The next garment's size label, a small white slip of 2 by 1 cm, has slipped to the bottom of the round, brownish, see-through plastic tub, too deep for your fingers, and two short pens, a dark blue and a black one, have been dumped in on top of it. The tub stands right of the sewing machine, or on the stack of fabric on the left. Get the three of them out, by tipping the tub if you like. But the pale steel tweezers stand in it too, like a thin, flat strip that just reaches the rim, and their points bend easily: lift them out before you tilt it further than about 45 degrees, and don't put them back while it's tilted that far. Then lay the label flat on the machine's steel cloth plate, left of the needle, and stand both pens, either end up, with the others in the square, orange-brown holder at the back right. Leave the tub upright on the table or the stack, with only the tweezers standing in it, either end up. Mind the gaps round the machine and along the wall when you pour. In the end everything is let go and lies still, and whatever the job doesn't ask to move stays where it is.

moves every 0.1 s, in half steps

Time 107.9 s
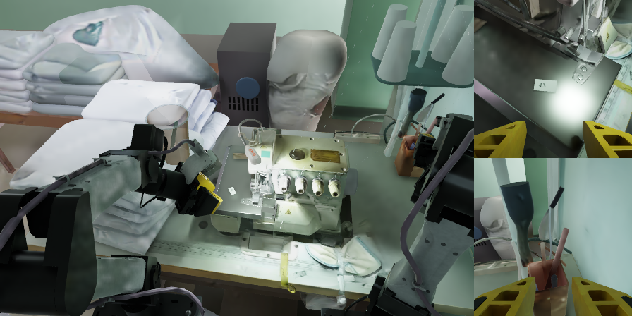C543 R612629401535514593594500465028 L482639374574563523537489408043

L482444511522510495500
L488448511522510495500
L490450510522510495500
L490452510520508495500
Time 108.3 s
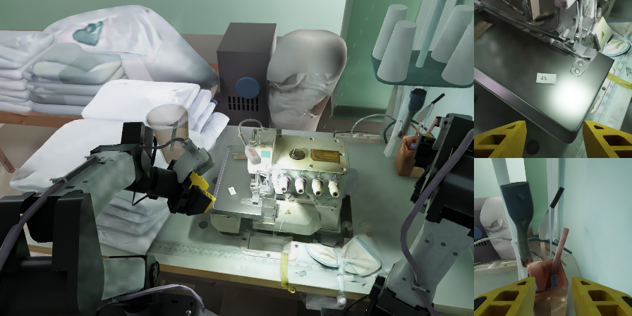C543 R612629401535514593594500465028 L479636373574563523536491407043

L491454512518508495500
L491454512518506493500
L493456512518506493500
L497462514516506495500
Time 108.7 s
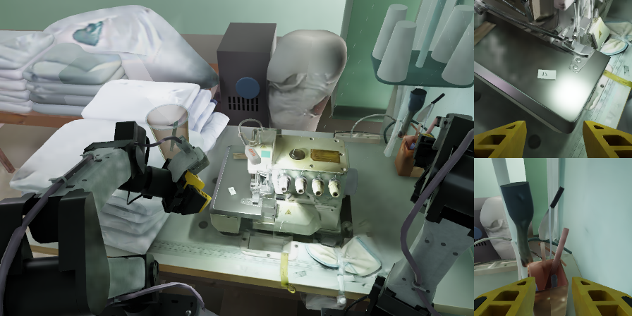C543 R612629401535514593594500465028 L477635372575562523535492407043

L501462516516506495500
L503464516516504495500
L503466514514504493500
L503468514512504493500
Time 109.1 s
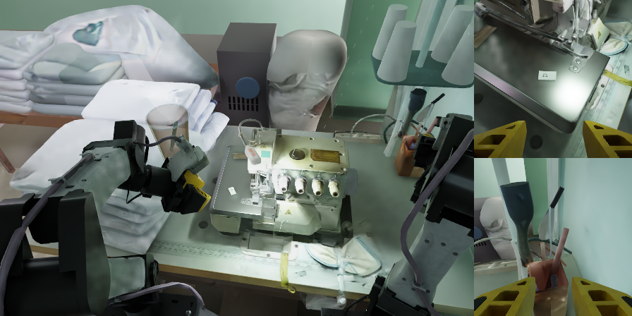C543 R612629401535514593594500465028 L477634373575562523534494406043

L503468514512504493500
L503474512510502496500
L502486506506502498500
L500492502
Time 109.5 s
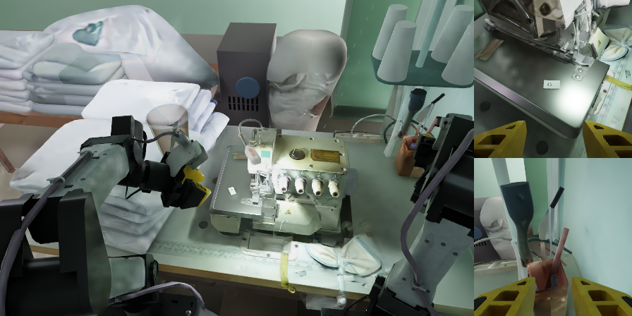C543 R612629401535514593594500465028 L477631374577559525533497406043

L500496502
hold
hold
hold
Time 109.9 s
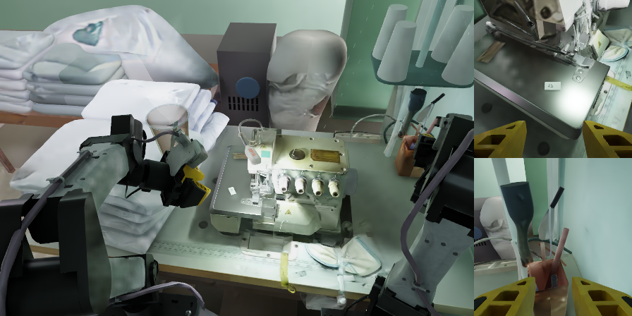C543 R612629401535514593594500465028 L477630374577559525533498405043

hold
hold
hold
hold
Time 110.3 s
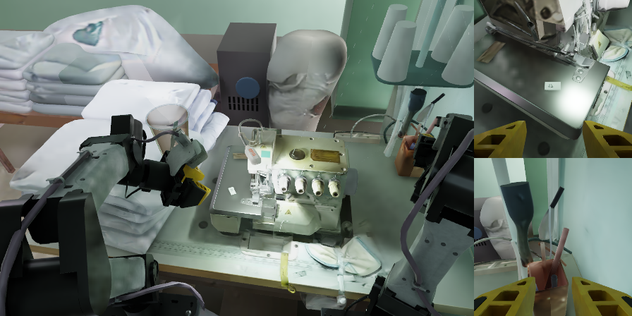C543 R612629401535514593594500465028 L477630374577559525533498405043

hold
hold
hold
hold
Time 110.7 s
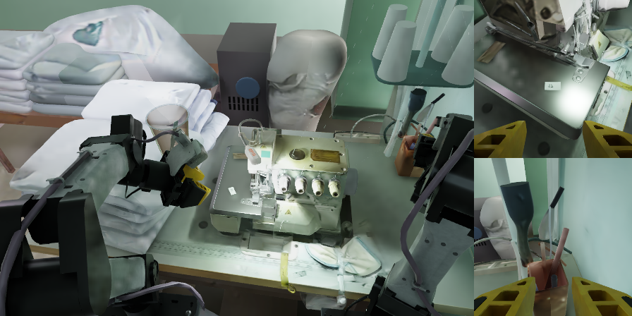C543 R612629401535514593594500465028 L477630374577559525533498405043

hold
hold
hold
hold
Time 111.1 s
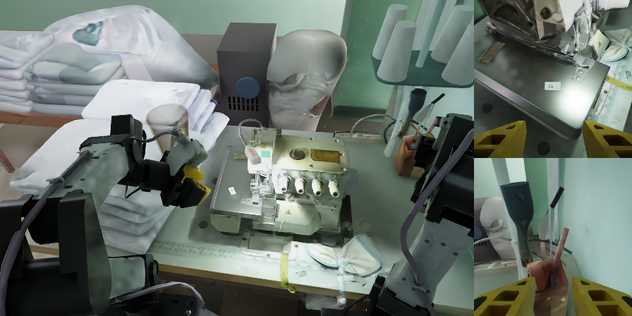C543 R612629401535514593594500465028 L477630374577559525533498405043

done
